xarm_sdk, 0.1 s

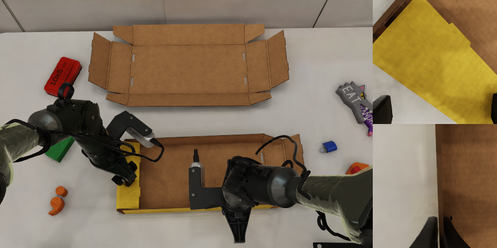R 153 -91 34, 1 0 -100, 100 4 1, 3. L 233 160 46, -14 -13 -98, -65 -73 19, 79. Camera -9 -11 857, 40 2 -92, 0 -100 -2
right.set_servo_cartesian([153.0, -90.8, 34.4, 179.6, -0.2, 92.1])
right.set_gripper_position(22)
left.set_servo_cartesian([232.9, 160.1, 46.2, 168.9, 0.9, -41.7])
left.set_gripper_position(670)

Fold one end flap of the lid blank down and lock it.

right.set_servo_cartesian([153.0, -93.9, 24.4, 180.1, 0.3, 90.1])
right.set_gripper_position(0)
left.set_servo_cartesian([238.1, 152.4, 44.9, 167.5, -0.3, -44.5])
left.set_gripper_position(469)
